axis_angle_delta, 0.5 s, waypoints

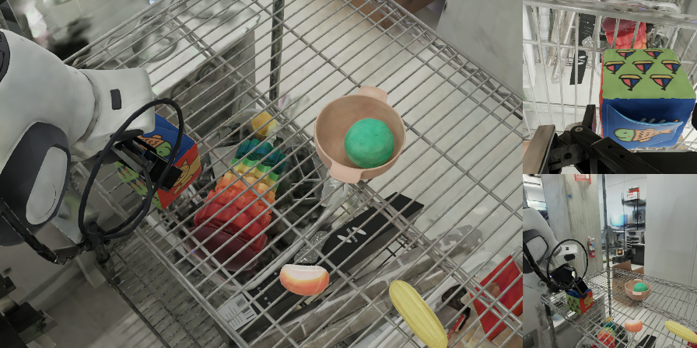R 580 173 70, 40 6 -91, -18 98 -1, 88. Camera 374 -280 842, 33 38 -86, 75 -66 0

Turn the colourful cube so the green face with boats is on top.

position: 0.7 0.2 -1.4; rotation: 0.80 0.17 0.57 0.7
